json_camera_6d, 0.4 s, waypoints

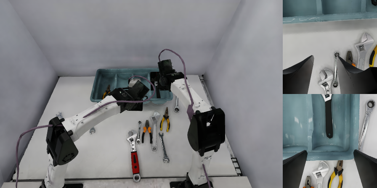R 122 -40 840, -1 -8 100, 100 -2 1, 92. L -43 65 775, 1 -5 100, 100 4 -1, 47. Camera 799, 0 -62 -79
{"right": {"position": [0.122, -0.040, 0.840], "rotation": [-0.015, -0.997, -0.079, 1.000, -0.016, 0.010], "gripper": 0.092}, "left": {"position": [-0.043, 0.065, 0.775], "rotation": [0.039, -0.998, -0.046, 0.999, 0.040, -0.008], "gripper": 0.047}}

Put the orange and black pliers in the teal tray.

{"right": {"position": [0.122, -0.040, 0.840], "rotation": [-0.016, -0.997, -0.079, 1.000, -0.017, 0.010], "gripper": 0.093}, "left": {"position": [0.026, 0.137, 0.762], "rotation": [0.033, -0.998, -0.055, 0.999, 0.034, -0.011], "gripper": 0.047}}
